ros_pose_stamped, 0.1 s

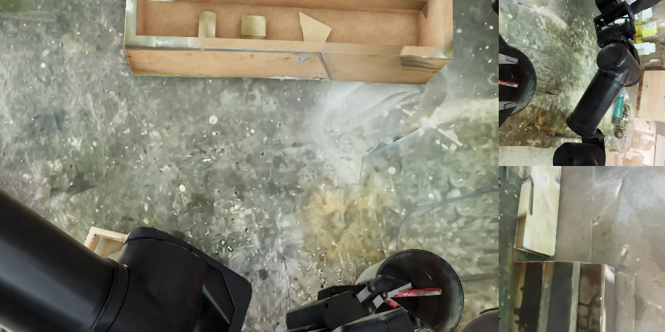R 565 -226 113, 95 16 -28, 16 -99 -2, 107. L 141 -5 191, 26 -81 -53, -95 -31 0, 38. Camera 154 192 842, 20 -7 -98, -1 -100 7
right_pose: {position: {x: 0.5647, y: -0.2258, z: 0.1126}, orientation: {x: -0.797, y: -0.056, z: -0.598, w: 0.056}}
right_gripper: {position: 0.1066}
left_pose: {position: {x: 0.1406, y: -0.0048, z: 0.1915}, orientation: {x: 0.706, y: -0.515, z: 0.393, w: 0.285}}
left_gripper: {position: 0.0384}

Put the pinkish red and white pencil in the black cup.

finished: true
